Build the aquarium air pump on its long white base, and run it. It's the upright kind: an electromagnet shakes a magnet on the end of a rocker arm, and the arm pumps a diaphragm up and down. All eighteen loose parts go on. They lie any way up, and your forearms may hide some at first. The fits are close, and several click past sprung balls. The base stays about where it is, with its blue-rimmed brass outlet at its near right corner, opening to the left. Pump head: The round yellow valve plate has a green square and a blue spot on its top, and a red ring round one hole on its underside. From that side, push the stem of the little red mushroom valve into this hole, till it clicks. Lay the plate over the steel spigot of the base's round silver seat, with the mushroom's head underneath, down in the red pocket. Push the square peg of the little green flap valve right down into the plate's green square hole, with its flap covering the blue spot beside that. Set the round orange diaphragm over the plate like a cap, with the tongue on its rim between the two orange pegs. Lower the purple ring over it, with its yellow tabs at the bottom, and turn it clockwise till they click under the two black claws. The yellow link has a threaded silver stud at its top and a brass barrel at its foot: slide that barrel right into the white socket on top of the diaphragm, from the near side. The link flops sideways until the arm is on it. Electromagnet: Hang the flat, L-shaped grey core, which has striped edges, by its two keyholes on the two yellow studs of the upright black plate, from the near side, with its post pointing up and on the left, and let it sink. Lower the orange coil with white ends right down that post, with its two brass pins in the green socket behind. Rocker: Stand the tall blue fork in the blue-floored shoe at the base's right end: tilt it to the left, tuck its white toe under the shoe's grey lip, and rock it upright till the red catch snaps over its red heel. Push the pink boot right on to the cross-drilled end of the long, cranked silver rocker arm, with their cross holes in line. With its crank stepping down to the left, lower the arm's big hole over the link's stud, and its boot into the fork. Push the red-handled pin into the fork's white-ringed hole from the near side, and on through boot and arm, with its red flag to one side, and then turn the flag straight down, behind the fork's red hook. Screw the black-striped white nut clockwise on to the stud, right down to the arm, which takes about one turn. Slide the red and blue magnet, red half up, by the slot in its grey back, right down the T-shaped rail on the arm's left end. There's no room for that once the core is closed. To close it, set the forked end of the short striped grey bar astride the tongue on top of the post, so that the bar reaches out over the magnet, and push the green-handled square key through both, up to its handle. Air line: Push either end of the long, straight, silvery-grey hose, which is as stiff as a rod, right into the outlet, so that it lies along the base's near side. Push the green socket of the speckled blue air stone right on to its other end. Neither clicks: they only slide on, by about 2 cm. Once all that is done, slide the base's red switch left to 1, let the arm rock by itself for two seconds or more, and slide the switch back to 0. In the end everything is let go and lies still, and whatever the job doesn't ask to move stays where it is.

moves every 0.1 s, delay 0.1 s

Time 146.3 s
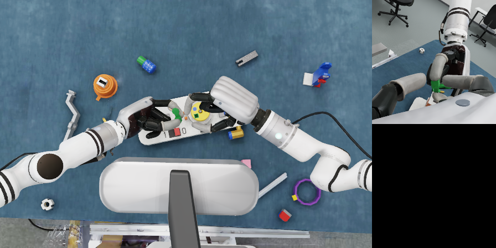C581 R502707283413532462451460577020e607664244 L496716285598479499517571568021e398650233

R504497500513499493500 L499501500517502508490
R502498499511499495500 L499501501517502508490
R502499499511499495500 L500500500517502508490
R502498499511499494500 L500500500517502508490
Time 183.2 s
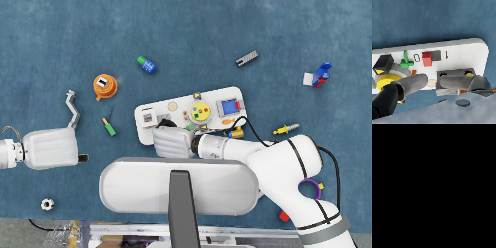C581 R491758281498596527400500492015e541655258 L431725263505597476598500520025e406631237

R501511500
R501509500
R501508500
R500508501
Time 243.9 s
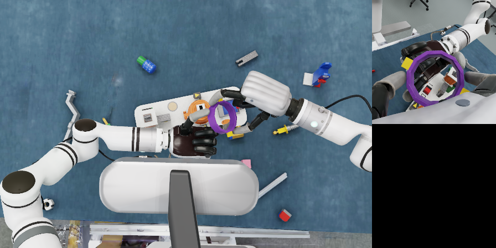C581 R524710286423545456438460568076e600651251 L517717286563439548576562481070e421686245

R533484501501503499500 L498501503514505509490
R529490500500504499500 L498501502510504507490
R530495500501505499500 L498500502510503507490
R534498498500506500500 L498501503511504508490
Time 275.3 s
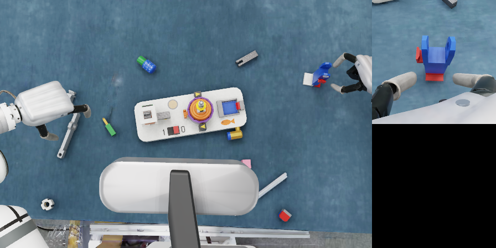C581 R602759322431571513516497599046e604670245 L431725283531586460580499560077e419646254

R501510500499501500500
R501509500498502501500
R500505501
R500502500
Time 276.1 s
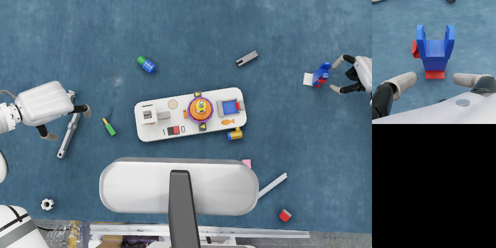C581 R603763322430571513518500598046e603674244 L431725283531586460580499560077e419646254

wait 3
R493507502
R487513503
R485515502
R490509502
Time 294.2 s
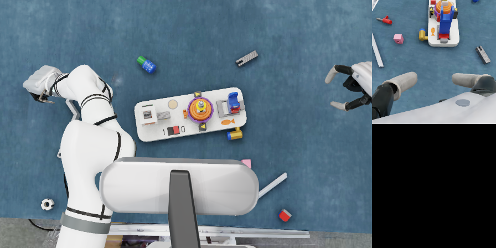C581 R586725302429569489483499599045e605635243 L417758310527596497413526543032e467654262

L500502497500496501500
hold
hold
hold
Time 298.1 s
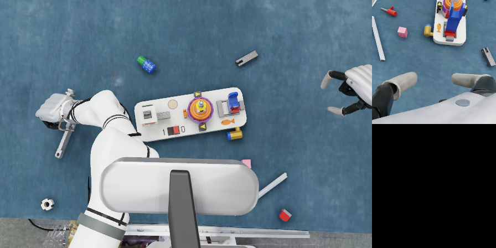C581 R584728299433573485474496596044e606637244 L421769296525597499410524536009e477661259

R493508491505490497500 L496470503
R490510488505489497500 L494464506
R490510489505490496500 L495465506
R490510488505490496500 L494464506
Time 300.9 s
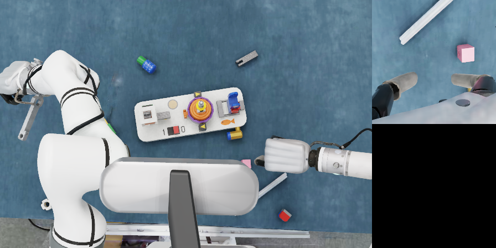C581 R557758265495600495400496506043e597656253 L414725303525597499410524536009e469626256

R495504494502495498500
R495505494502495498500
R495505494502496498500
R496504494502496498500
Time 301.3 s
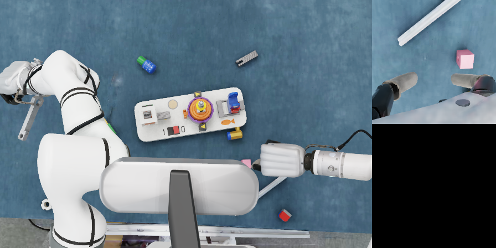C581 R556760263499600498400499499043e596656254 L414725303525597499410524536009e469626256

R497503495501496499500
R498502497
hold
hold
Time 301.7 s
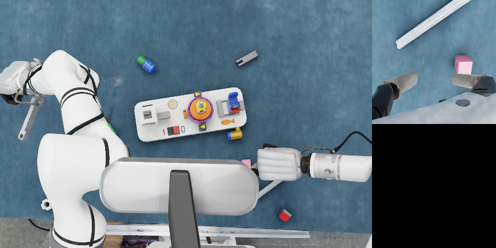C581 R555761261500600499400500495043e594656254 L414725303525597499410524536009e469626256

hold
R485505501
R473510500
R476508499
R483509498
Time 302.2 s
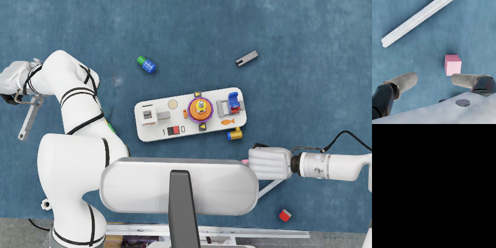C581 R549764262500600500400500495043e592657256 L414725303525597499410524536009e469626256

R484510500
R482510499
R489506500
R496507500
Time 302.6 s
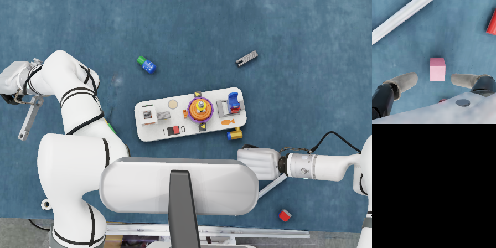C581 R542767261500600500400500495043e589661256 L414725303525597499410524536009e469626256

R499509501
R499510500
R499509500
R500507500
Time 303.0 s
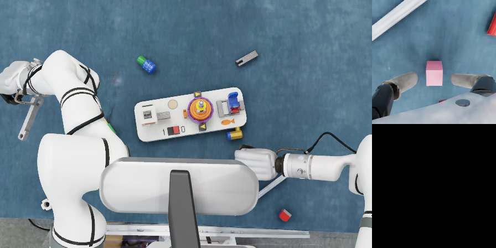C581 R542771262500600500400500494043e588663256 L414725303525597499410524536009e469626256

R500506500
R500507501
R500506501
R499503500
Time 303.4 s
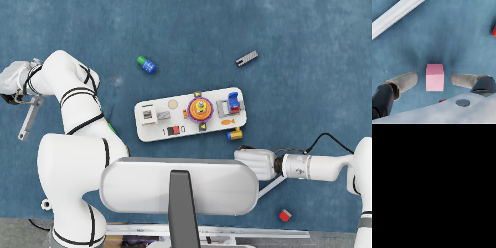C581 R542773262500600500400500494043e588666256 L414725303525597499410524536009e469626256

hold
hold
hold
R500500501500500500460
R500500500500500500460
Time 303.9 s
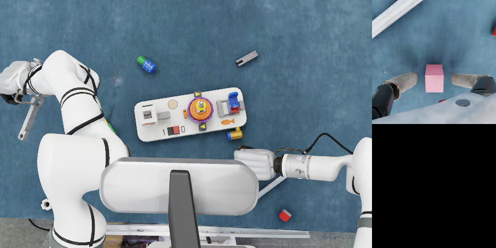C581 R542774262500600500400500495021e588666256 L414725303525597499410524536009e469626255

R500500500500500500484
R500500500500500500484
R500500500500500500484
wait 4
R499485500 L506498500502498494495
R499470501502499500490 L512497500504497487495
R500471503 L511497501504497488495
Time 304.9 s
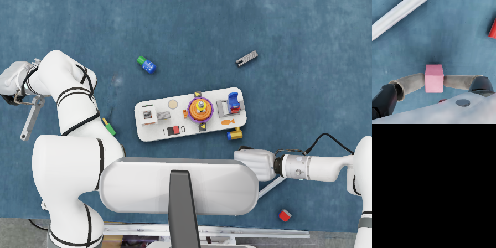C581 R541770261500600500400500494021e588664256 L416724303531595500411529536009e467624255

R498479504506496501490 L513497501505496487495
R494481504511493501490 L518497502506496484495
R490482504514491502490 L519496501506495482495
R489484505514491502490 L519496502507495482495
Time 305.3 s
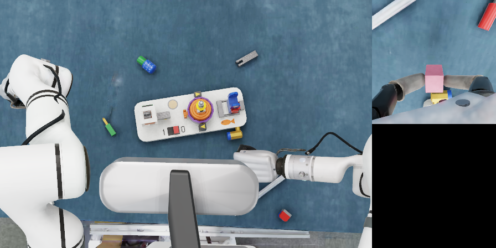C581 R540761263499599512401500487021e588656257 L421723303549587508417544533009e457616252

R489484505514490502490 L518495502507495482495
R488484505515489502490 L519495502507495482495
R488484505516489502490 L519495502507495481495
R488484505516490502490 L519496502506495481495
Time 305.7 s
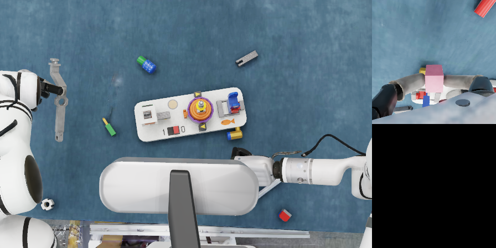C581 R535755265493594533404503472021e588653257 L429721303569571518428562532009e444611248

R489484505516490502490 L518495502506494482495
R489485505515490502490 L519495503507494482495
R488485505515489502490 L519495502507495481495
R488485505516489502490 L518495502507495481495
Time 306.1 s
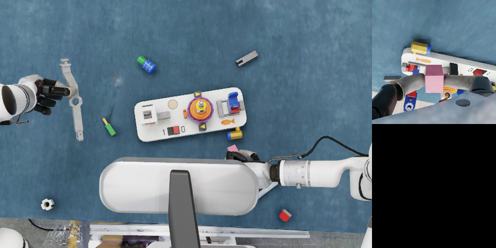C581 R530749268484582555410510458021e588651257 L437719302584546528446577533009e429611242

R488484505516489502490 L518494503507494482495
R489485505515490502490 L518494503506494482495
R489485505516490502490 L519495503506494481495
R489485505516489502490 L518495503507494481495
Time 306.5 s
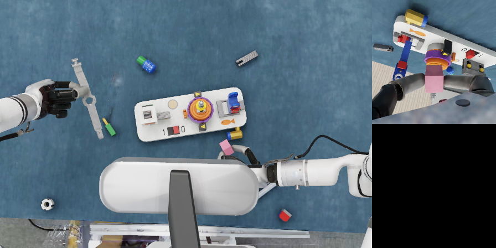C581 R526743270474569567416518449021e588649257 L443718303590524536463585536009e417615237

R488485505516489501490 L518494502506494481495
R488484507517489502490 L518495502506494481495
R489485506516490502490 L519495502506494481495
R489485506516489502490 L519495502506493481495
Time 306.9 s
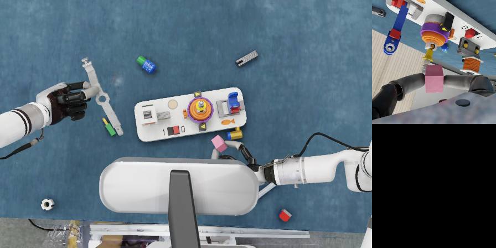C581 R520737272460549577425530442021e587648258 L451716303590494544485589542009e404627230

R489485506516489502490 L519495502506494481495
R489484507517489502490 L519495502505494481495
R489484507516489502490 L518495502505494481495
R488485507516489501490 L519495502506494481495
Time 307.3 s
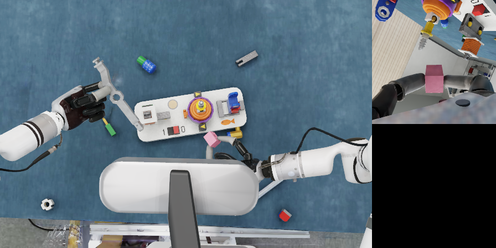C581 R516731274448532579432541439021e586647258 L458714303583471548502588548009e395640224

R488485506517489502490 L519495502506494481495
R489485506517489502490 L519494502506495481495
R489485506516490502490 L518494502506495481495
R488484506516489502490 L517494502506494481495
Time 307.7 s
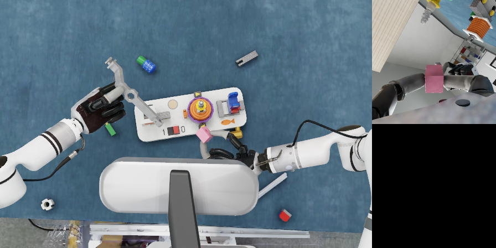C581 R512726276436513576441554441021e583645259 L465712303569448550521581555009e392660217

R493490505510493501490 L511496501503496488495
R494491504509494501490 L509496501503497489495
R493490503510493501490 L510496502504497489495
R493490504510494501490 L512496501503497488495
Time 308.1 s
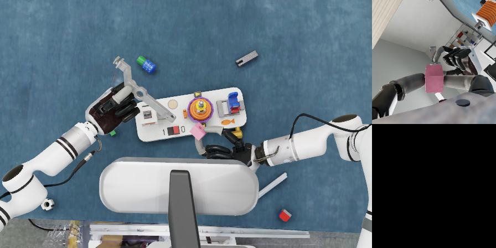C581 R508722278428501569446563444021e582644259 L470711303556434550531573561009e394675211

R496494503506496501490 L506497501502498493495
R497495503505497500490 L502498501501499497495
R496494502506496500490
R495493502507496501490
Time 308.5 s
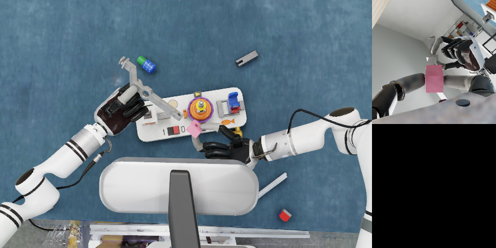C581 R506719279424494565449567446021e580643259 L472711303549429550536569563009e397682209

R496494503507496501490
R496494503507496501490
R497496502505497500490
R498498501
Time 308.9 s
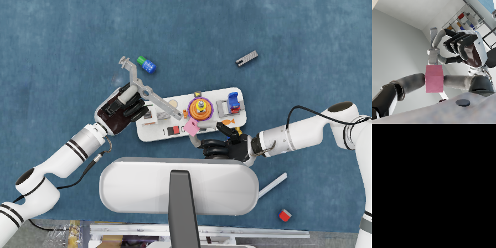C581 R505717279421487560451572450021e580643259 L472710303549428550536569563009e397682209

hold
hold
hold
R500498503501498499490
R499497506502497498490
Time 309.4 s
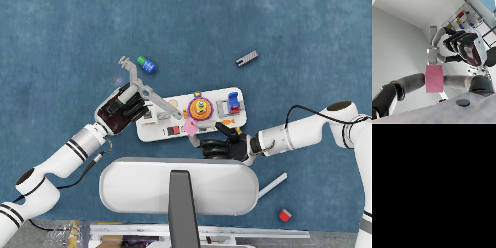C581 R504717280420487559452572450021e579642259 L472710303549428550536569563009e397682209

R499497505502497498490
R500499502
hold
hold
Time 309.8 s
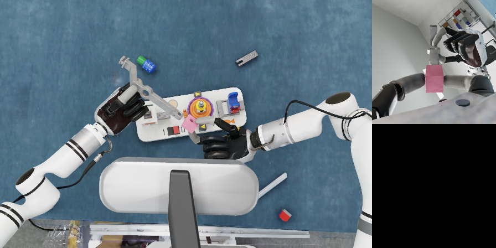C581 R504716281418488556455574450021e577641260 L472710303549428550536569563009e397682209

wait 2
R499499501
R497499502
R495499503
R495499503
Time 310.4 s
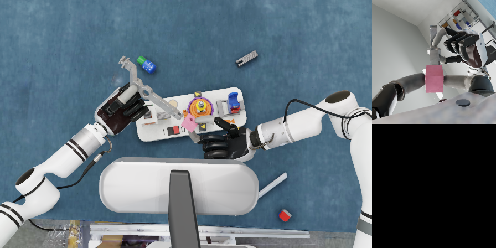C581 R504716282418488556455574450021e577641260 L472710303549428550536569563009e397682209

R494499503
R493499503
R493499503
R493499504
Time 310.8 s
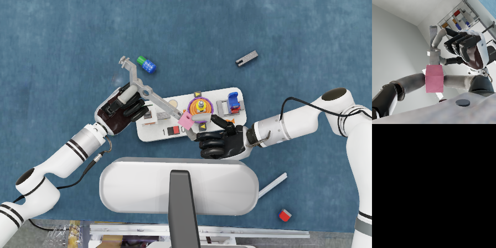C581 R502715283418489556455574450021e576642260 L472710303549428550536569563009e397682209

R495499503
R497499502
hold
hold
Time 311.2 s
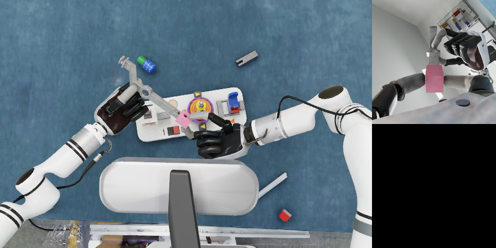C581 R501715284418488556455574450021e575642260 L472710303549428550536569563009e397682209

R497499502
R495498503
R493498504
R493498505
R493498505
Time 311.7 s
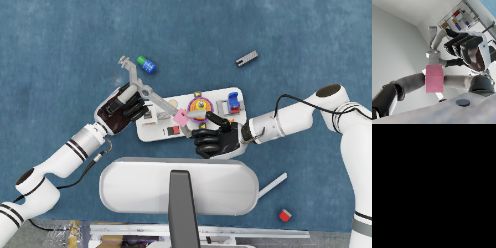C581 R499715285418489556455574450021e574642260 L472710303549428550536569563009e397682209

R493498505
R495498504
R498499502
R499499501
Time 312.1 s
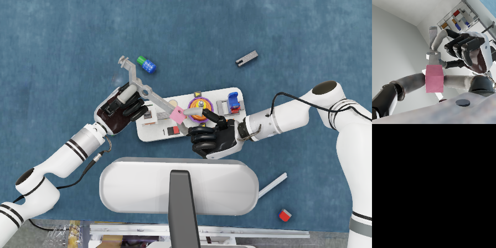C581 R497715286418489556456574450021e573642261 L472710303549428550536569563009e397682209

R500499500
hold
hold
hold
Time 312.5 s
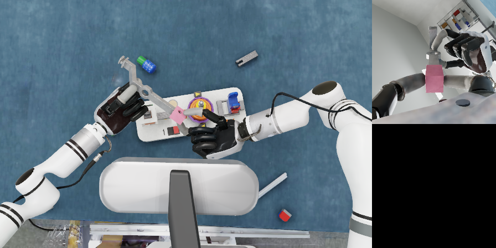C581 R498715286418489556455574450021e573643261 L472710303549428550536569563009e397682209

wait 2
R500499501500500501518
R500499501500500501518
R499499501501500500514
hold
R501501498
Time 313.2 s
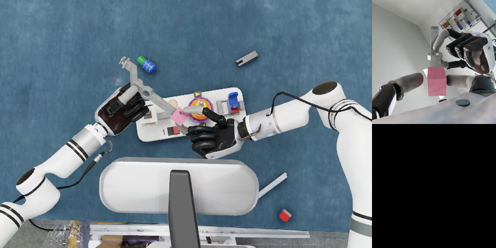C581 R497714286418487556454574451028e573642261 L473710303549428550536569563009e397682209

R501501499
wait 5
R505494487 L498492500
R509488474 L497484500
R507488478 L498484499
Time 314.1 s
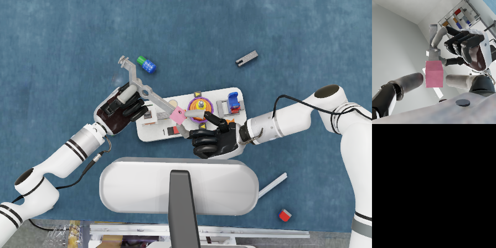C581 R499713282418487556455575451028e574640260 L472709303549429550536569563009e396681209

R506496485493504499500 L498484499
R507502487488507498500 L497480500
R506507488486508498500 L497470500
R506509494486509498500 L496465499
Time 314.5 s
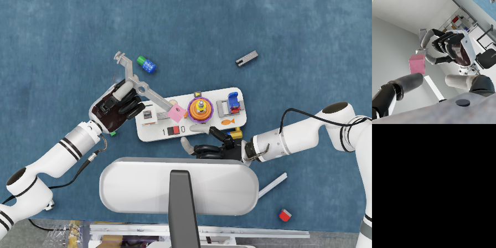C581 R501713275422497563453568444028e576635258 L471699303549428550536569563009e393674209

R504507497490506498500 L497474499
R503507496491505498500 L496475499
R503508496489507498500 L495470500
R503508496489507499500 L497469499
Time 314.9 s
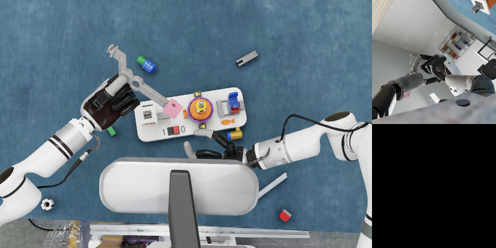C581 R503716273428508569449561439028e577635258 L469689303549428550536569563009e391666208

R503508496489506499500 L495469499
R503509495488507498500 L491467499
R503508495489506498500 L492468499
R503509495488507498500 L487472498
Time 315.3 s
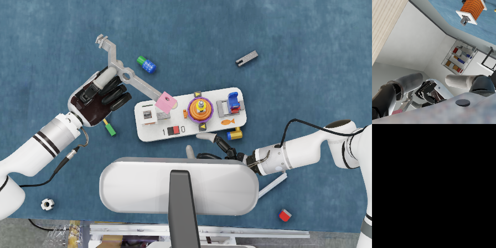C581 R504719272435521573444552435028e577635258 L466677303549428550536569563009e389654207

R503510495487507498500 L480473498
R503509495489506499500 L480479499
R503508495490506499500 L475488499
R503509494488507498500 L468494498
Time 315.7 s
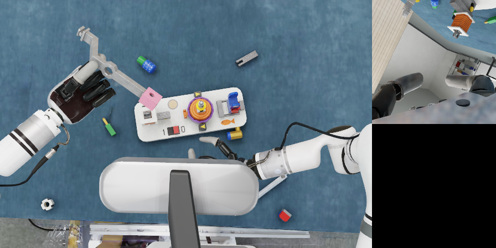C581 R506723270442534574439543433028e577636259 L459667303549428550536568563009e390642205

R503508495489506498500 L467498499
R503509496489506498500 L469504498
R503510495487507498500 L468510498
R502508495489506499500 L471512499
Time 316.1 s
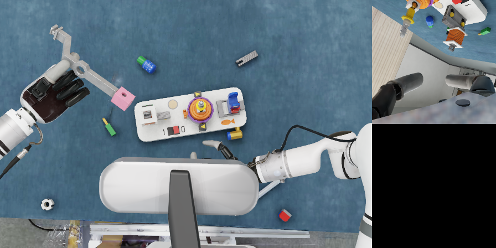C581 R508726269450548572434533433028e577637259 L446667303549428549536568564009e390640204

R502508495490506499500 L479520499
R503509494488507498500 L484528499
R503509494489506498500 L485532499
R503509495488507498500 L489532499
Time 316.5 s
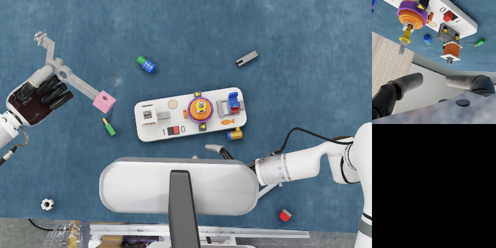C581 R509730267458561568428524434028e577638259 L437675303549428550536569563009e390646205

R504511494486508498500 L493535499
R502508495490506499500 L496527499
R502508496490505499500 L497527499
R503509495488506498500 L497532499
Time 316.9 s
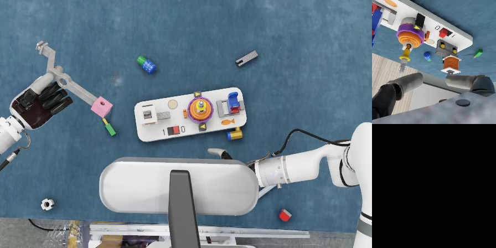C581 R511734264466574559422513439028e576640259 L434688303549428549536568564009e390657207

R503508497490506498500 L496535499
R503508496490506498500 L496533499
R503509495488507498500 L496535499e508533507
R502509495489506498500 L497534499e509532507
